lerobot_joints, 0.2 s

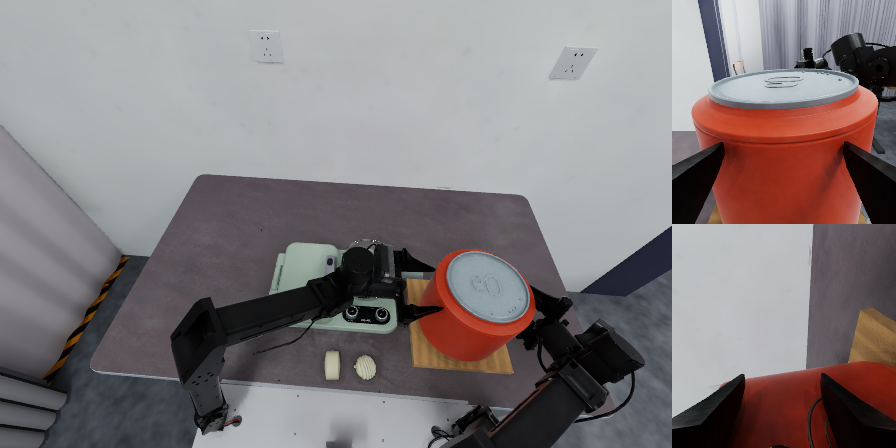R joints -57 51 39 -18 -67 67, 255 -401 246, 95 22 -21, -22 5 -97, 57. L joints -55 103 75 23 34 4, 237 -185 290, 3 -100 -5, -100 -3 -3, 88. Camera -81 6 877, 63 4 -77, 7 -100 1
{"right_j1.pos": -56.8, "right_j2.pos": 50.8, "right_j3.pos": 38.7, "right_j4.pos": -18.2, "right_j5.pos": -66.5, "right_j6.pos": 66.9, "right_grip.pos": 65, "left_j1.pos": -54.6, "left_j2.pos": 103.0, "left_j3.pos": 75.5, "left_j4.pos": 23.4, "left_j5.pos": 34.2, "left_j6.pos": 4.2, "left_grip.pos": 100}

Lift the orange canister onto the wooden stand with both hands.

{"right_j1.pos": -57.5, "right_j2.pos": 50.9, "right_j3.pos": 38.1, "right_j4.pos": -18.2, "right_j5.pos": -67.2, "right_j6.pos": 65.6, "right_grip.pos": 63, "left_j1.pos": -55.4, "left_j2.pos": 103.4, "left_j3.pos": 75.5, "left_j4.pos": 21.1, "left_j5.pos": 33.6, "left_j6.pos": 3.5, "left_grip.pos": 100}
